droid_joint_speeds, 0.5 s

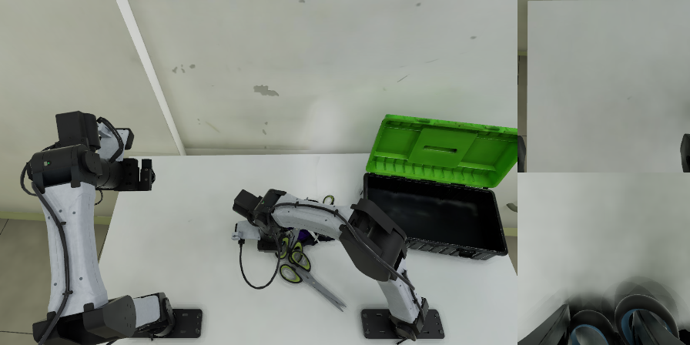R joints 57 123 89 -56 -1 -31, 215 28 13, -1 1 -100, 100 -4 -1, 39. L joints 13 77 98 -84 7 11, 274 350 302, 46 -2 -89, -1 -100 2, 98. Camera -98 35 918, 53 3 -85, 1 -100 -3

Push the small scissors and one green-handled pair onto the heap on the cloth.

[0.00, 0.00, 0.00, 0.00, 0.00, 0.00, 1.00, 0.00, 0.00, 0.00, 0.00, 0.00, 0.00, 0.00]
